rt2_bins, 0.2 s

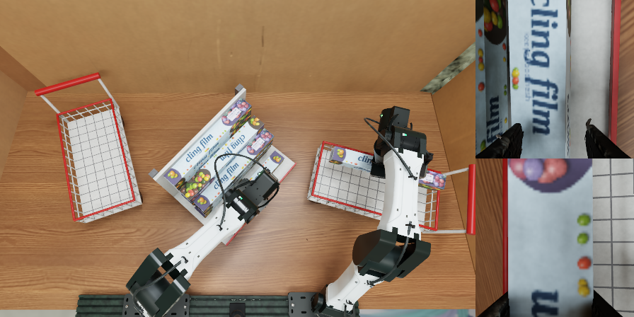R 389 -439 182, -1 -44 -90, -95 29 -13, 37. L 335 -42 90, 37 -11 -92, -67 -72 -18, 44. Camera 151 2 988, 32 0 -95, -1 -100 0

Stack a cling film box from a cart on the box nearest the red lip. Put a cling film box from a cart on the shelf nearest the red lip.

0 124 147 135 129 129 145 255 105 126 132 139 123 129 223
